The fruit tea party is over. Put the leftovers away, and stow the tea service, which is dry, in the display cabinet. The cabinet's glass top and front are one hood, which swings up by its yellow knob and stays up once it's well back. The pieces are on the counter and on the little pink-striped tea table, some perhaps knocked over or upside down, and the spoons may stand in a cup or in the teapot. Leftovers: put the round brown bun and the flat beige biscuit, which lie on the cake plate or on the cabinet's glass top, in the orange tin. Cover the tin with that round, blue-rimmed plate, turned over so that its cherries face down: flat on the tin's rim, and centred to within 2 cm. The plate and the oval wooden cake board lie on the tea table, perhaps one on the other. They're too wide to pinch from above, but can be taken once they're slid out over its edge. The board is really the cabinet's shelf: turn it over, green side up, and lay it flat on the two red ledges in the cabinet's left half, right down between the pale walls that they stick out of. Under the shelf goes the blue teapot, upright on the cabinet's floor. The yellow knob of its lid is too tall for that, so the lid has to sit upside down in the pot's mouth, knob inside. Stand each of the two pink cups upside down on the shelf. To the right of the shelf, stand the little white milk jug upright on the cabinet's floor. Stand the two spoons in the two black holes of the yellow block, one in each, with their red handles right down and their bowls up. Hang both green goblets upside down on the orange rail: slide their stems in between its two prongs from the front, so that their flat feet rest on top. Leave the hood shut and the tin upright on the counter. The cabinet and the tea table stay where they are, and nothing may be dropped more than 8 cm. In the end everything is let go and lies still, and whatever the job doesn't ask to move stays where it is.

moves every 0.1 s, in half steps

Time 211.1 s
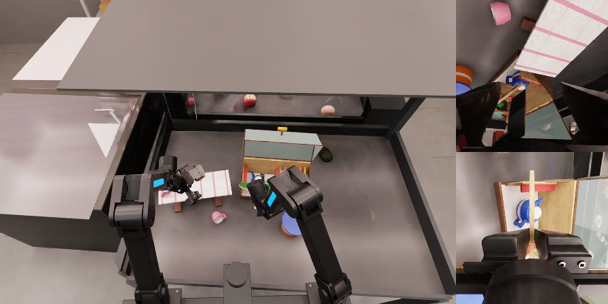C555 R526756381501572569512431572006 L460738372539587531447494584071

R496500536537512490495 L437514521489504525500
R496498532534512492495 L445512517489504521500
R499496528534510492495 L443514517489506521500
R500496530537512490495 L437520521487508521500
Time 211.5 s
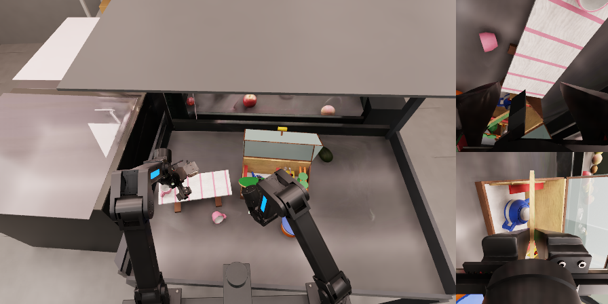C555 R525759385509559581511419558006 L449740377527593525449492586071

R501498526533510490495 L445518517487508519500
R503498524533510490495 L447522513485508519500
R507498524535512490495 L441526517485508521500
R507498518531512490495 L449526513485508517500
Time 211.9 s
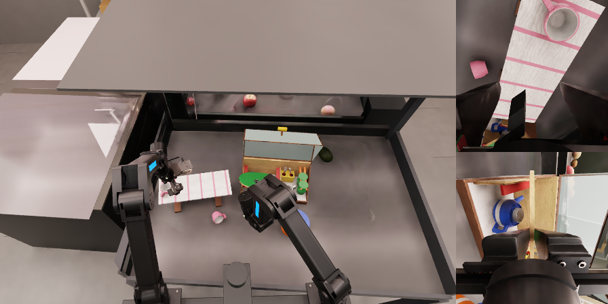C555 R525762388517543588507410543006 L437745382515598516454492588071

R507496514531510490495 L451528511485508517500
R507496514530510492495 L453528512485508515500
R507496510524508493495 L464524508487508511500
R508492508518506495495 L470520502487508509500
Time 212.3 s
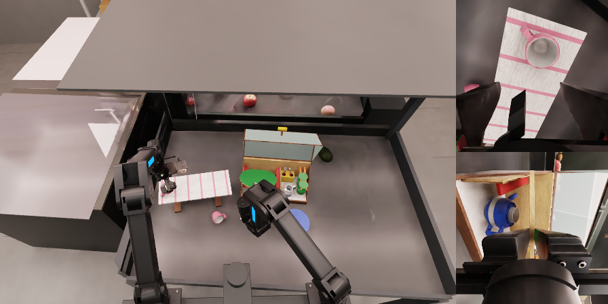C555 R525763391523530593504405530006 L429750385506599509458494591071

R508490508516506497495 L476518503490506507500
R508494504514506497495 L480516503490506505500
R512496507510504499495 L486512499492504504500
R515496511508504498495 L490508497494504502500
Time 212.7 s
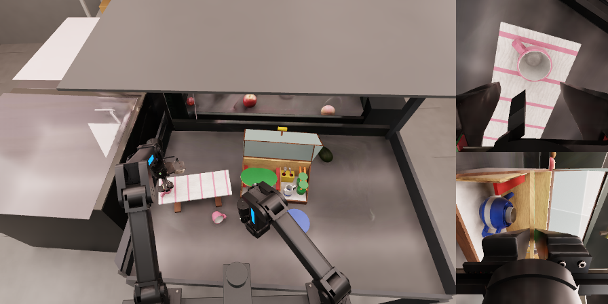C555 R526764392525525594503403525006 L425753386502600505460496592071

R517494513506502500495 L494508498494502502500
R515496511 L494508498
R510496509 L496506496496502500500
R510498509 L494506498496504502500
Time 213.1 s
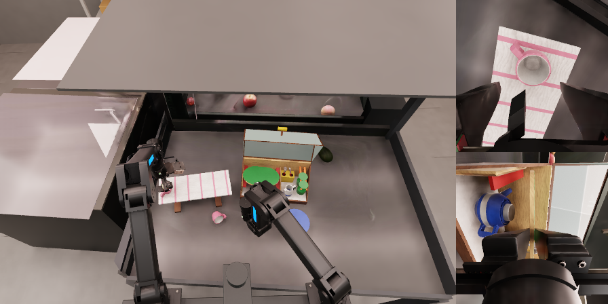C555 R528764394526524593503403525006 L424754386500600503461497592071

R509498511 L492508502494504502500
R508496508 L494506498
R504494504 L498504494
R500494502 L500502494
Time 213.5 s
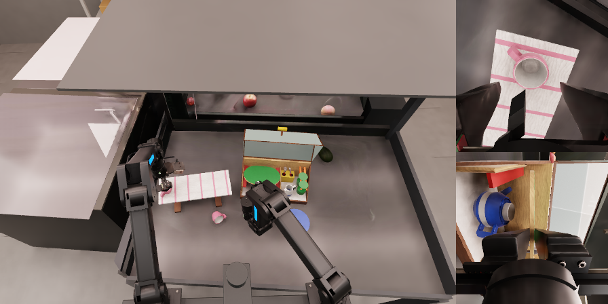C555 R529765395526524593503403524006 L423755387499600501462498593071

R500494502 L502502496
R500494500 L502502496
R502496500 L502500496
hold
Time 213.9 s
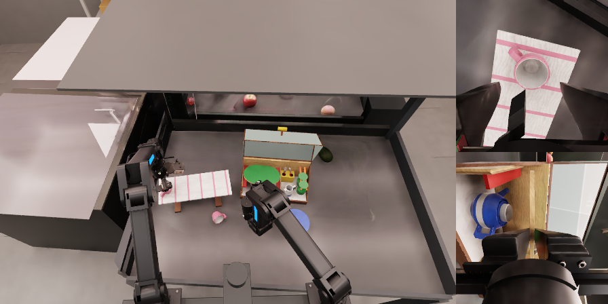C555 R529764395526523594503403523006 L423755386499600501463499593071

hold
hold
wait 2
R500506502502502500495
R502512504
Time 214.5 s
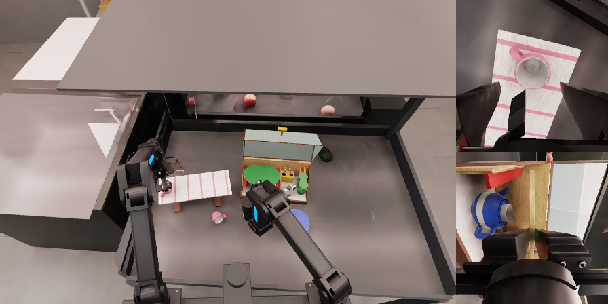C555 R529765395526523594503403523006 L423755386500600500463500593071

R502516506
R502516508
R500510506
R502510506
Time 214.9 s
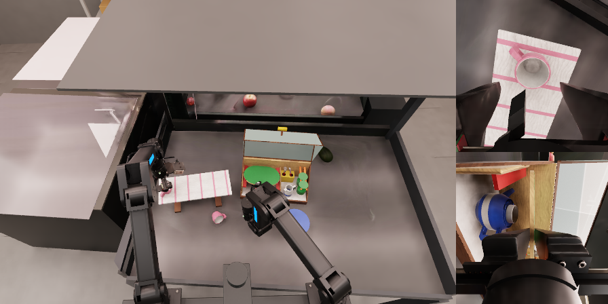C555 R529768396526522594504402522006 L423755386500600500463500593071

R500512506
R502516506
R502512502
R500510502
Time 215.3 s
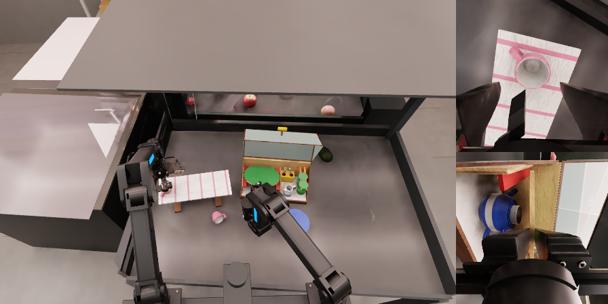C555 R530770397526522594504402522006 L423755386500600500463500593071

R498512502
R498512502
R500508500
hold
